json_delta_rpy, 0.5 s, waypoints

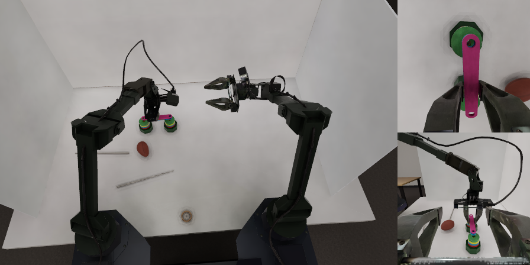R 434 -89 261, 2 100 1, 100 -2 -1, 67. L 471 132 91, -1 -1 -100, -100 3 1, 20. Camera -146 -17 960, 51 -3 -86, -8 -100 -1

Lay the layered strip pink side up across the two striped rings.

{"right": {"position": {"x": 0.3, "y": 0.0, "z": 0.1}, "rotation": {"roll": 0.0, "pitch": 0.2, "yaw": -0.3}, "grip": 0.99}, "left": {"position": {"x": 2.6, "y": 0.8, "z": -5.6}, "rotation": {"roll": 0.6, "pitch": -0.4, "yaw": 0.4}, "grip": 0.10}}
